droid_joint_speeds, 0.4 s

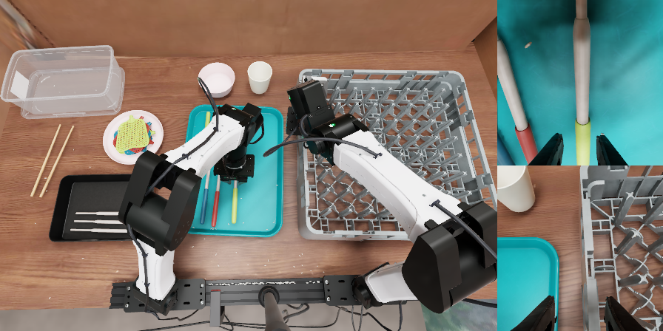R joints 25 98 72 -30 19 25, 429 -114 166, 65 -6 -76, -9 -100 0, 30. L joints -30 121 87 -69 4 -25, 289 72 49, -24 4 -97, -7 -100 -3, 23. Camera 70 35 793, 33 0 -94, -2 -100 -1

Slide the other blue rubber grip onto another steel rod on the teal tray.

[0.00, 0.00, 0.00, 0.00, 0.00, 0.00, 0.67, 0.00, -0.01, 0.00, 0.01, 0.01, 0.02, 0.75]
